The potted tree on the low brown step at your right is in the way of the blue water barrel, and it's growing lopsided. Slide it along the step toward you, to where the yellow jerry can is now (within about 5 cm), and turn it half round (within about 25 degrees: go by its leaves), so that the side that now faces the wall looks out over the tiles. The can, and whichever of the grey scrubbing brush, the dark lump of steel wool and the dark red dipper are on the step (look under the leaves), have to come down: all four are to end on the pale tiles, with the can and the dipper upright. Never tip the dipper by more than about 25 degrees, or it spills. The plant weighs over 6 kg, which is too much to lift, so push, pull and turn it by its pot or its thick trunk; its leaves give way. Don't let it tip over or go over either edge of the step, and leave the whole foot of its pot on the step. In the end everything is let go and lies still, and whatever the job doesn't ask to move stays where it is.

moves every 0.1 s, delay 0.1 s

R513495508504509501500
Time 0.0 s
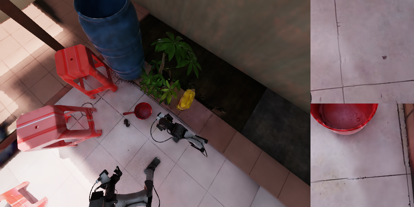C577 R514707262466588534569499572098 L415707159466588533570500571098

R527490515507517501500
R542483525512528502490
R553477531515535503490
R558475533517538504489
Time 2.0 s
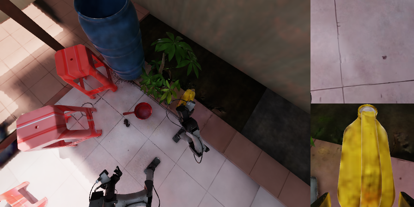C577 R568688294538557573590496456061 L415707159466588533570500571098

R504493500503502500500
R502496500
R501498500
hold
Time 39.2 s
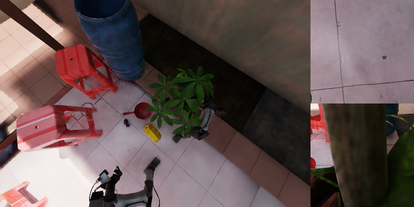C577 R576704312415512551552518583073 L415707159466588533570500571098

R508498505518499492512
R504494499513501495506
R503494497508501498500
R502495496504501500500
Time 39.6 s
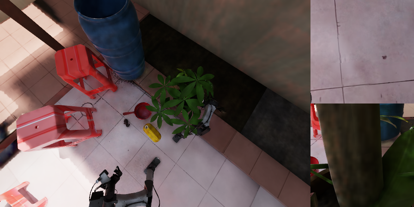C577 R577705314415512551551505586085 L415707159466588533570500571098

R503495497505502500500
R502496497503501501500
R500497497
R501498497
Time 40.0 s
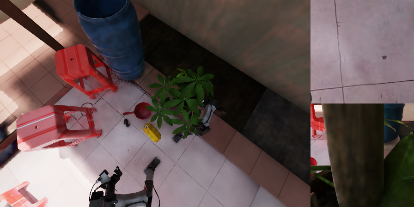C577 R577704314415510551551500586085 L415707159466588533570500571098

R501499497
R501500497
R500500497
hold
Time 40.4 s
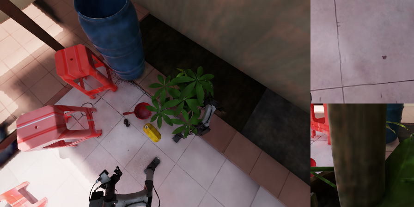C577 R577704314415509552552500586085 L415707159466588533570500571098

hold
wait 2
R502500498499502500500
R504500496499505500500
R505498495498506501500
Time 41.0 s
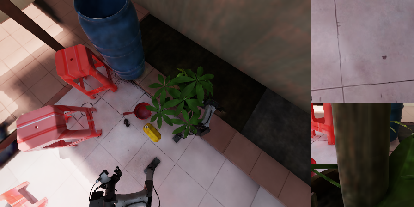C577 R578705313416509554553494584085 L415707159466588533570500571098

R503495493492507505500
R504498494490508507500
R505500494488508509500
R506500492485510511500
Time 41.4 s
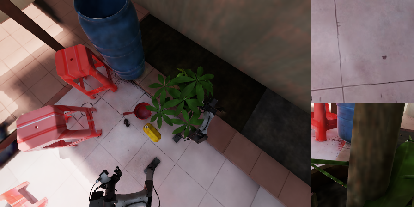C577 R579702311421508560559488580085 L415707159466588533570500571098

R508501493487511510500
R512500490487516510500
R516499488486520511500
R529490481486526512500
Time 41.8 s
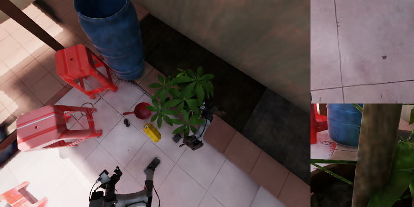C577 R581700307427507568567487573085 L415707159466588533570500571098

R541482476487531512500
R553471472491532508500
R557465470494531506500
R554460475498526501500
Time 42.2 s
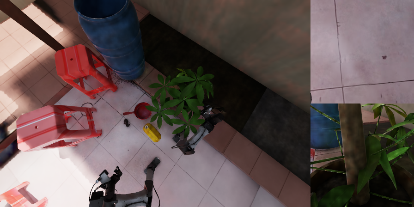C577 R594694296451508587587502549085 L415707159466588533570500571098

R546460478500522497500
R528473488501513496500
R516485497501506496500
R509494502500502497500
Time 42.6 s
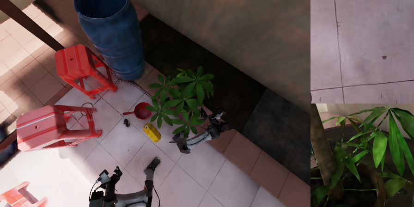C577 R606684288471509595596504529085 L415707159466588533570500571098

R508494503500502497500
R508494503500502497500
R508495503
R508497503
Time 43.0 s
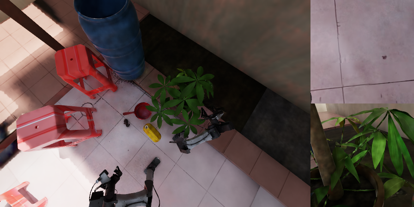C577 R606683288471509595596503529085 L415707159466588533570500571098

R506499502
R504500501
R502499501
hold
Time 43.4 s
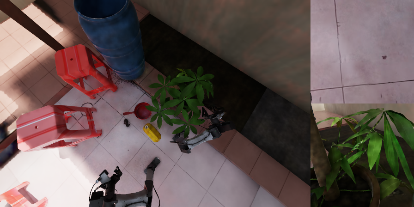C577 R608683289472510596596502527085 L415707159466588533570500571098

hold
hold
hold
hold
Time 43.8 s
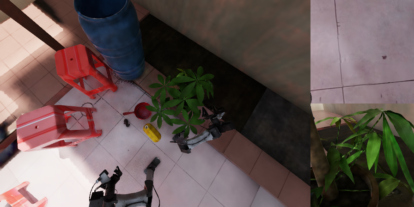C577 R608683289473510596596502527085 L415707159466588533570500571098

hold
hold
hold
hold
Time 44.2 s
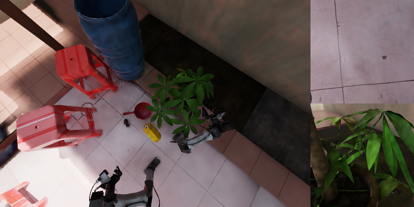C577 R608683289473510596596502527085 L415707159466588533570500571098

hold
hold
hold
hold
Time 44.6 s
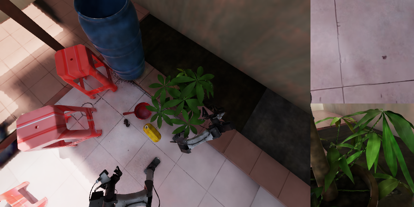C577 R608683289473510596596502527085 L415707159466588533570500571098

hold
hold
hold
hold
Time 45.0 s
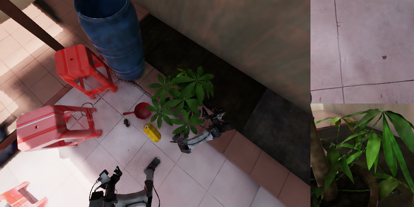C577 R608683289473510596596501527085 L415707159466588533570500571098

done
